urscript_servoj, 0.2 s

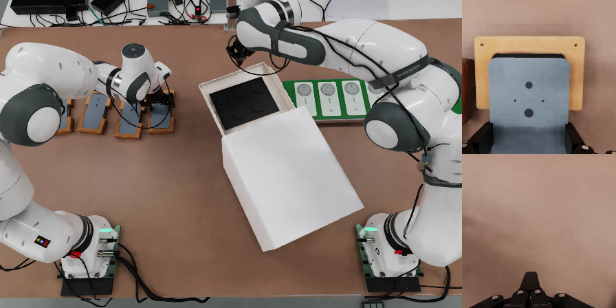R joints 37 39 2 -70 7 117 14, 586 -16 228, 1 20 -98, 37 -91 -18, 0. L joints -26 25 2 -126 0 151 -26, 508 313 32, 0 1 -100, 4 -100 -1, 73. Camera -76 3 1047, 35 2 -94, -1 -100 -2
servoj([0.6430, 0.6883, 0.0394, -1.2193, 0.1306, 2.0393, 0.2369]) # right
rq_move(255) # right
servoj([-0.4621, 0.4327, 0.0414, -2.2006, 0.0035, 2.6267, -0.4561]) # left
rq_move(46) # left

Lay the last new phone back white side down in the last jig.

servoj([0.6476, 0.6692, 0.0323, -1.2401, 0.1245, 2.0302, 0.2387]) # right
rq_move(77) # left
